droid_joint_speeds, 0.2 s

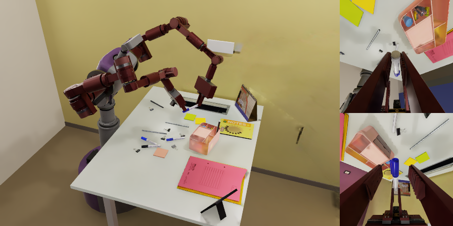R joints 55 88 -16 -92 96 56 -135, 446 37 243, 34 32 -88, -72 70 -2, 42. L joints 124 -90 -105 -58 -4 -72 128, 529 121 241, -22 -28 -93, 72 -69 3, 14. Camera 918 -1470 1279, -29 77 -56, 94 35 0

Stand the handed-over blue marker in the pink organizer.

[-0.04, 0.05, -0.01, 0.06, -0.03, -0.02, -0.01, 0.57, 0.00, 0.00, 0.00, 0.00, 0.00, 0.00, 0.00, 1.00]
